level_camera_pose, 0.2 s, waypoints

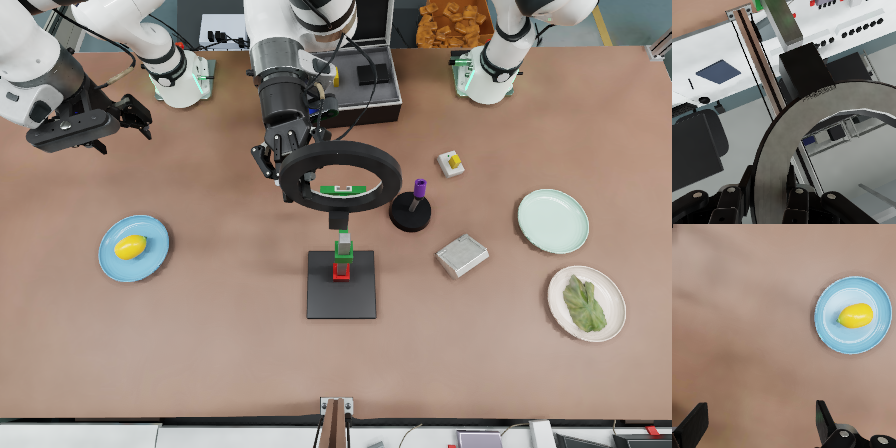R -436 578 378, 0 100 1, -94 1 -35, 89. L -68 471 215, 14 27 -95, 92 -40 2, 30. Camera 943, -1 94 33, 100 1 0
R391645344500600501406501465089 L483618304514527405592460502030

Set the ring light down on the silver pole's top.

R391645344501600500406501465089 L483617300515527405590456502000
